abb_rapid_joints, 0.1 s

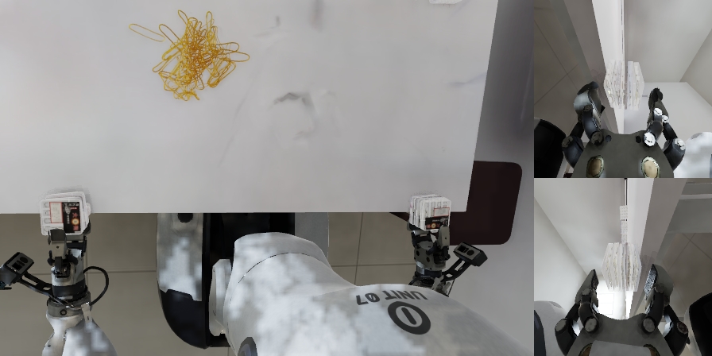R joints 48 92 -55 -70 50 -56 75, 72 -366 27, 100 9 0, 0 0 -100, 84. L joints -55 91 52 -58 -54 -57 -79, 74 425 28, 100 1 0, 0 0 100, 84. Camera 298 186 745, -17 -20 -96, 5 -98 20
T_ROB_R: MoveAbsJ [47.8,91.5,-54.6,-69.9,49.8,-56.0,75.3], vmax, fine, tool0;
T_ROB_R: g_MoveTo 84.5;
T_ROB_L: MoveAbsJ [-55.1,90.6,52.3,-58.0,-53.8,-57.3,-79.0], vmax, fine, tool0;
T_ROB_L: g_MoveTo 84.4;

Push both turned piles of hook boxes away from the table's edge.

T_ROB_R: MoveAbsJ [40.5,94.2,-53.0,-80.0,43.4,-50.8,69.1], vmax, fine, tool0;
T_ROB_R: g_MoveTo 120.2;
T_ROB_L: MoveAbsJ [-46.8,95.4,51.4,-71.0,-44.4,-51.9,-68.1], vmax, fine, tool0;
T_ROB_L: g_MoveTo 120.2;
